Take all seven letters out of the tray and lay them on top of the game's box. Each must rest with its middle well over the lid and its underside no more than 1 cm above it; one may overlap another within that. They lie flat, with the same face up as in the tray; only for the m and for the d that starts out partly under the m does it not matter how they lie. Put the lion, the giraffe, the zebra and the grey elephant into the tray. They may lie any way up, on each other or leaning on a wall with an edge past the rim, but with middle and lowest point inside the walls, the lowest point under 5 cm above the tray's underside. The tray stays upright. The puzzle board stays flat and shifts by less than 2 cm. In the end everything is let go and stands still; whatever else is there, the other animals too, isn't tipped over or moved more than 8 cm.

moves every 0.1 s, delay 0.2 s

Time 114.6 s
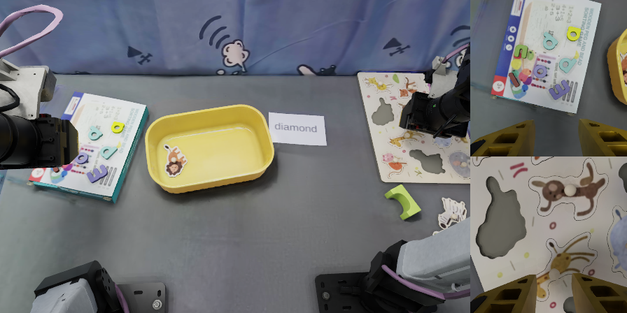C564 R599648341508594533597500476025 L437613309498591542600499506032

R498516495
R497516495
R497518494
R497519493498498501500
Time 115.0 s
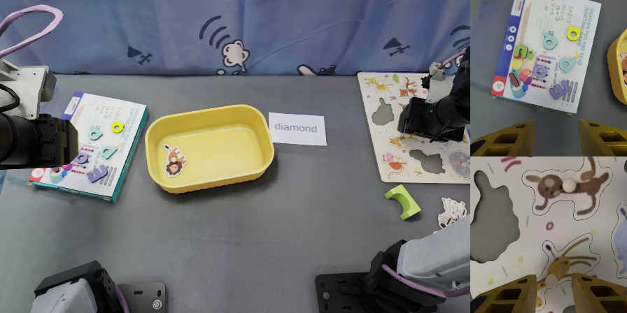C564 R600650341508594533597500476025 L437613309498591542600499506032

R497515494
R497512494
R496509495
R496510494498498501500
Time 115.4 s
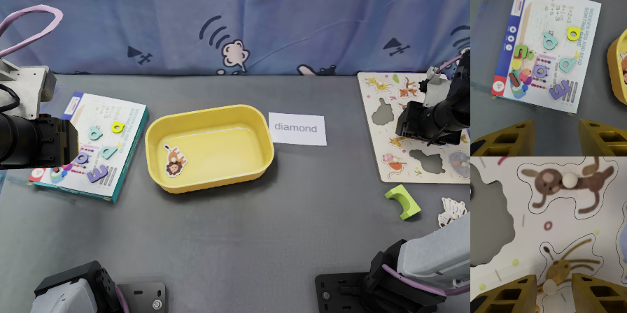C564 R600653341509594533597500476025 L437613309498591542600499506032

R495510493497498501500
R495510493497499502500
R495509493497499502500
R497505496
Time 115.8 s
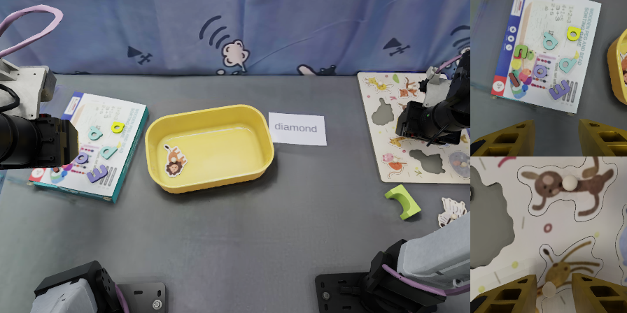C564 R600654340508594533597500476025 L437613309498591542600499506032

R498502498
hold
hold
R499500500500500500475
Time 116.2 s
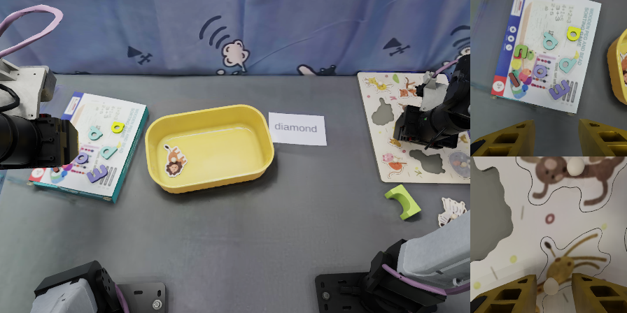C564 R599655339508595532597500477025 L437613309498591542600499506032

R499500499500500500475
R499500499500500500491
R499500499500500500492
R499500499500500500492
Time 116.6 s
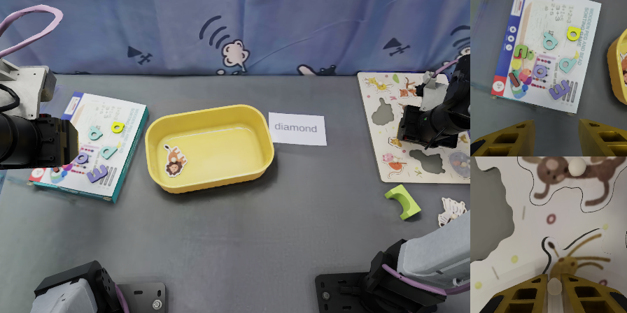C564 R599655339507595532597500477009 L437613309498591542600499506032

R499500499500500500492
R499495499
R499489499
R499477499
R499466500
R495452502501496500492
R490444504502491499492
R476454500502488499492
R463467496501487500492
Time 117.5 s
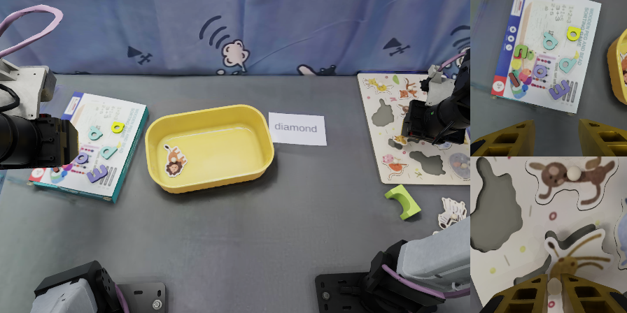C564 R599645339506595531598500479009 L437613309498591542600499506032

R454479492499486501492
R453487491499487501492
R454491490499489500492
R455492491500490500492
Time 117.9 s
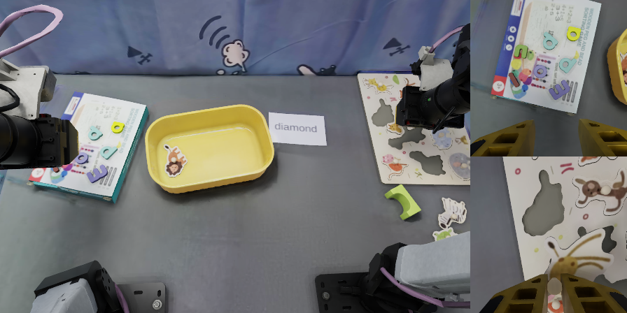C564 R586637339502595532600500495009 L437613309498591542600499506032

R471491495501494500492
R473491496502495499492
R469491496502494499492
R460491495502492499492
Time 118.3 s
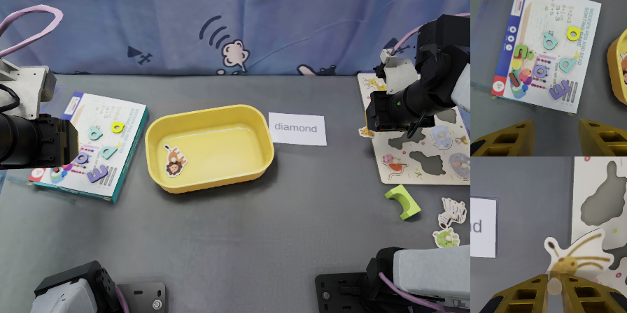C564 R573637336497595531600501507009 L437613309498591542600499506032

R471491497502495499492
R473491497502496499492
R471491496501496499492
R463491495502493499492
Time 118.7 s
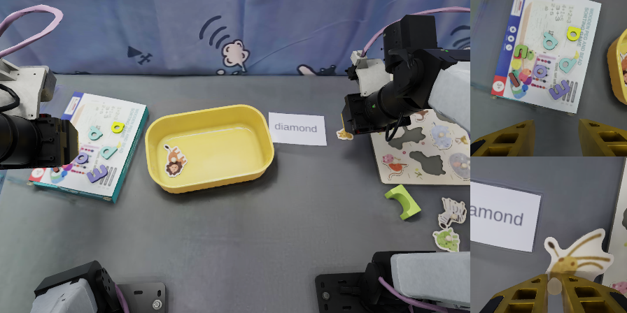C564 R561636335493595531598502518009 L437613309498591542600499506032

R473491497502495499492
R474489498503496499492
R471488499503496499492
R462487499503493499492
